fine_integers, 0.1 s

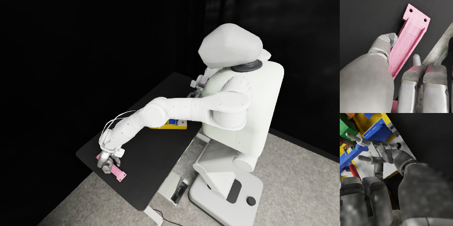R 351 -148 103, 80 35 -48, 50 -83 24, 6, tips -39 -88 191, -40 -102 193, -24 -79 96, -4 -83 91, 16 -88 80. L 447 526 54, -46 3 -89, 31 94 -12, 45, tips -48 68 199, -47 124 199, -25 76 100, -5 79 94, 14 83 85. Camera -22 656 935, 36 -57 -74, -84 -54 0
35141,-14790,10348,-24955,-8842,-15599,587,-3887,-8843,19142,-3964,-10156,19279,-2391,-7858,9610,-436,-8269,9051,1643,-8806,7974,44717,52605,5382,-4551,-26294,617,4532,-4777,6810,19897,-4742,12361,19927,-2493,7647,9952,-474,7869,9417,1407,8250,8461

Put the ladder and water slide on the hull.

35132,-14790,10326,-24952,-8833,-15609,0,-3902,-8818,19158,-3960,-10145,19274,-2391,-7859,9609,-426,-8254,9067,1633,-8821,7960,44530,52572,4897,-4555,-26294,618,4475,-4777,6809,19897,-4742,12362,19927,-2494,7648,9950,-477,7875,9410,1407,8250,8461
